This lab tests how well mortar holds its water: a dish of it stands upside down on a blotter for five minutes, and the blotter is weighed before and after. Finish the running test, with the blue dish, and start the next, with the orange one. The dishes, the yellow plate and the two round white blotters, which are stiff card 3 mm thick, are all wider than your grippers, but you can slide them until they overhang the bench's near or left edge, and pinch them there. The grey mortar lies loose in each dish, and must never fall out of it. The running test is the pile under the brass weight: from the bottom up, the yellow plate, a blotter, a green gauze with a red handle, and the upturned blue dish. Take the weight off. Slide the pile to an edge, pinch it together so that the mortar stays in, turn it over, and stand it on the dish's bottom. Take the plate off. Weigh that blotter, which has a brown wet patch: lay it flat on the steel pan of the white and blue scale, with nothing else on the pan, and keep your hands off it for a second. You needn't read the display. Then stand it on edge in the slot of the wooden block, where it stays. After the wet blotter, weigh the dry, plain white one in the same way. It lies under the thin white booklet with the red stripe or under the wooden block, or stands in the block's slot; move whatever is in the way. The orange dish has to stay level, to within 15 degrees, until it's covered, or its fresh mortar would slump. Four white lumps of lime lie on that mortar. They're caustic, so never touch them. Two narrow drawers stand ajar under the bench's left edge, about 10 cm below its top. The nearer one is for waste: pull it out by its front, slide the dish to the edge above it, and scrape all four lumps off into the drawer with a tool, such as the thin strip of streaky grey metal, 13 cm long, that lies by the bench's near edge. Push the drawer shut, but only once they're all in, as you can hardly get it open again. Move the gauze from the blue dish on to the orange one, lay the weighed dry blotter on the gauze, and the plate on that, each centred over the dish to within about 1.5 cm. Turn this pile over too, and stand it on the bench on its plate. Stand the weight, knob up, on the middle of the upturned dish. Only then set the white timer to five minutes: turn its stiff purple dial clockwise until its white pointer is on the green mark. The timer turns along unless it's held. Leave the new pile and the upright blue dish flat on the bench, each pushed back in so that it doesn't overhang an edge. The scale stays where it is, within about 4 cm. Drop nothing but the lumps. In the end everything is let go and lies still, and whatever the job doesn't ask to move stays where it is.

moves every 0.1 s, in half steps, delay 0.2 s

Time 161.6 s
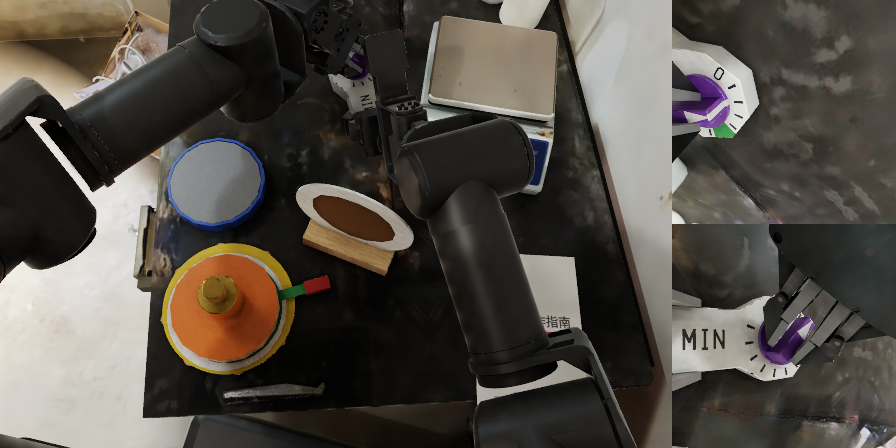C570 R517678357483572567597499526048e549631244 L512671376541585532552449569018e438608292

L490498508525546521500
L490496508527546520500
L490496508527544522500
L491498510527544522490
L493498509529544521490
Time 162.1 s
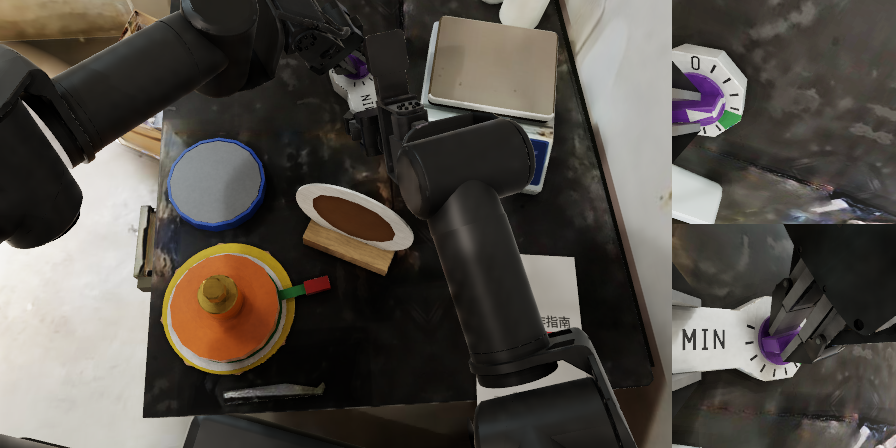C570 R517678358483572567597499526048e549631244 L512671376541585534582450527018e437602295

L493498509529544521490
L492500507529544521490
R496500500 L492502507527536520490
R496500500 L492502507523530517490
R495500498 L491504505512516510490
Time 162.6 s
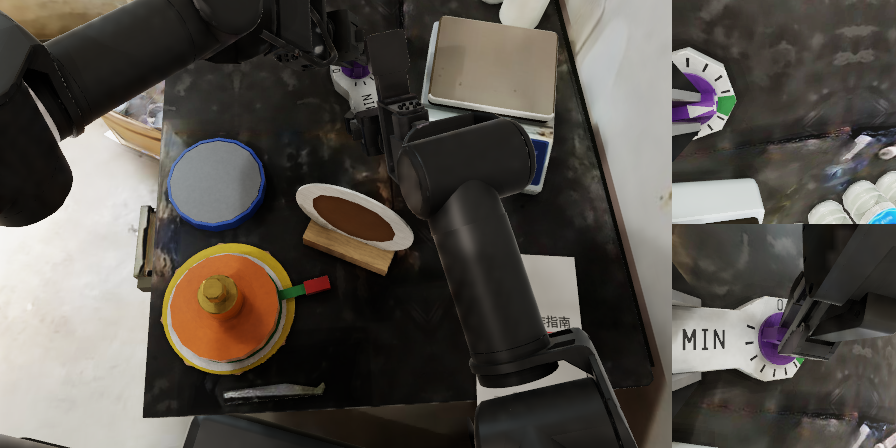C570 R518678358483572567597499525048e549631244 L512670377542582539591464478017e438597296

R495500498 L491504505504504505490
R495500498 L493504505
R495500498 L491506505
R495500498 L491506505
R495500498 L491504505
